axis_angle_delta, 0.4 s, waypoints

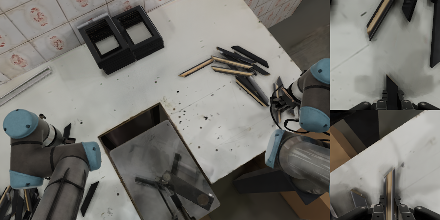R 238 -441 -1, 0 4 -100, 56 83 3, 19. L 521 312 9, 0 0 -100, 55 83 0, 19. Camera 185 91 971, 26 -16 -95, -51 -86 0

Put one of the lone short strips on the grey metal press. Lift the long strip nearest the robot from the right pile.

right position: 1.2 1.1 9.9; rotation: 0.43 0.83 -0.35 8.2; gripper: 0.0
left position: -3.9 -3.2 5.9; rotation: -0.01 0.01 -1.00 23.3; gripper: 0.0
